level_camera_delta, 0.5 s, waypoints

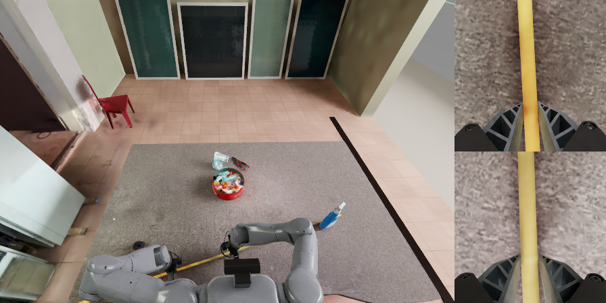R 29 1305 415, -21 98 -3, -26 -3 96, 15. L -278 1304 318, 20 98 4, 26 -2 -97, 14. Camera 1326, 1 72 69, 100 -1 0

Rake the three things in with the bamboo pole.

R500501483497503500485 L495499503501503501486
